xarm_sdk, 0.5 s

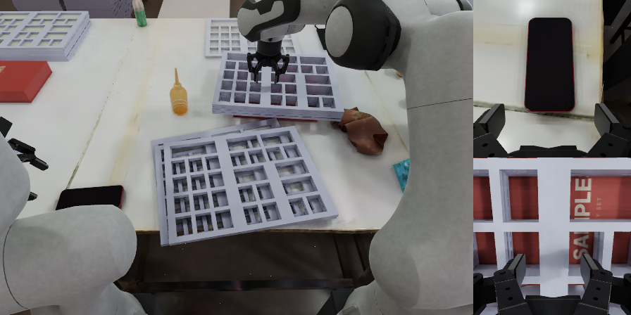R 723 -99 115, 2 -1 -100, -10 -99 1, 54. L 304 500 106, 5 -50 -87, -100 -9 0, 85. Camera -161 28 714, 66 -2 -75, -2 -100 1
right.set_servo_cartesian([722.8, -99.4, 114.9, 179.5, -1.0, -5.9])
right.set_gripper_position(543)
left.set_servo_cartesian([304.5, 499.7, 106.5, -179.9, -29.9, -84.8])
left.set_gripper_position(850)

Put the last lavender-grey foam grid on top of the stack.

right.set_servo_cartesian([682.2, -99.8, 191.5, 179.5, -0.8, -5.7])
right.set_gripper_position(850)
left.set_servo_cartesian([304.6, 499.7, 106.4, -179.9, -29.9, -84.8])
